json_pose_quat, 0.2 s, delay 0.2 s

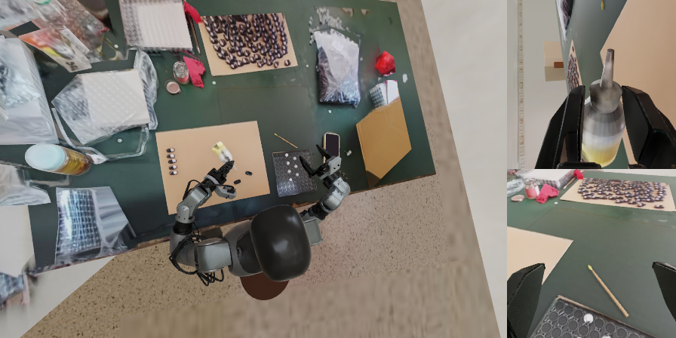R 244 -275 153, 89 37 -26, 38 -93 -4, 82. L 247 22 96, 54 -78 -31, -25 20 -95, 27. Camera 176 168 847, 5 -29 -95, -17 -95 28
{"right": {"position": [0.244, -0.275, 0.153], "rotation": [0.131, -0.782, -0.141, -0.592], "gripper": 0.082}, "left": {"position": [0.247, 0.022, 0.096], "rotation": [0.149, -0.277, 0.761, -0.567], "gripper": 0.027}}

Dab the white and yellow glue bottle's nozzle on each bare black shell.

{"left": {"position": [0.254, 0.044, 0.112], "rotation": [0.121, -0.353, 0.690, -0.620], "gripper": 0.000}}
